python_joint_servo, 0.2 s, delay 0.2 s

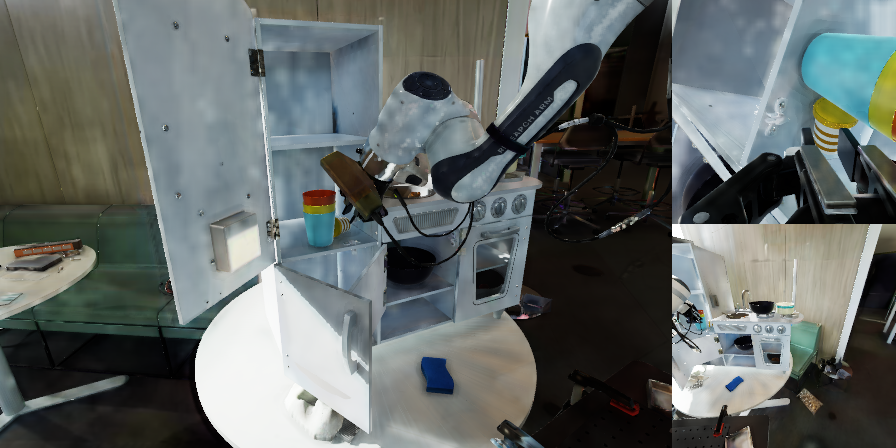R joints 4 -2 10 -135 -60 171 144, 600 185 -6, 66 1 -75, 72 26 64, 24. Camera -43 549 218, 85 -43 -31, -46 -89 -3
arm.servo_j([0.066, -0.026, 0.172, -2.353, -1.049, 2.980, 2.515])
arm.gripper.move(0.024)

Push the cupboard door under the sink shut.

arm.servo_j([0.183, -0.048, 0.170, -2.404, -0.568, 2.833, 1.857])
arm.gripper.move(0.005)
